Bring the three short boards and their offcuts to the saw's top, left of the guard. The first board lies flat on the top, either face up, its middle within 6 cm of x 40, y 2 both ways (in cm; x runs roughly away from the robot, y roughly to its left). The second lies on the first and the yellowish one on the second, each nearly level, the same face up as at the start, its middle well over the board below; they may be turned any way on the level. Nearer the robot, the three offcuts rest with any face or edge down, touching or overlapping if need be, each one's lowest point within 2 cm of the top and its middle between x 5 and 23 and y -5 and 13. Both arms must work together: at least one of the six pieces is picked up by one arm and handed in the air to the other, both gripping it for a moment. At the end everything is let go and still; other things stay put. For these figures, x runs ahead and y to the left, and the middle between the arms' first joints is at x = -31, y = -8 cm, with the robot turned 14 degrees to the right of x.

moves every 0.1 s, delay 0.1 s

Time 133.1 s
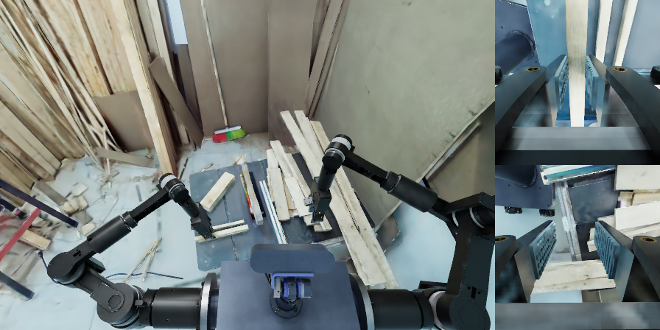C551 R564738374500600500495500600039 L457774371517598504477500597017

L502551502
L502547501
L501538500
L500530499
L500520499
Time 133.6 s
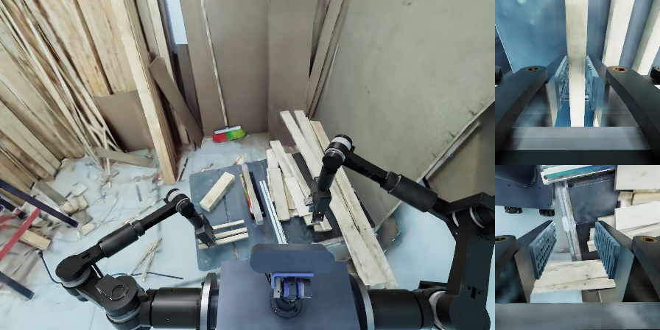C551 R565738374500600500495500600039 L458797371517598503477501597017

L500512500
L500509500
L500508500
L500504500
hold
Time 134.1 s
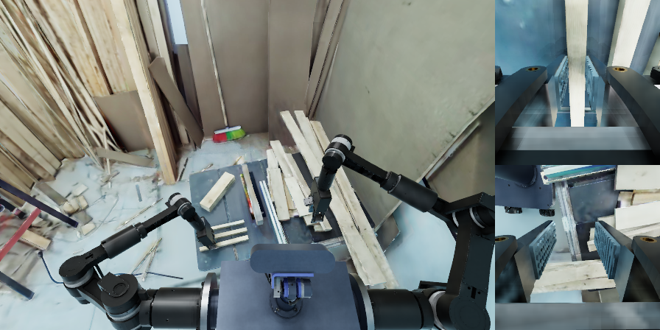C551 R565738374500600500495500600039 L458801371517598503477501597017

hold
hold
L500500500500500500519
L500500500500500500519
L500500500500500500516
L501500500500500500505
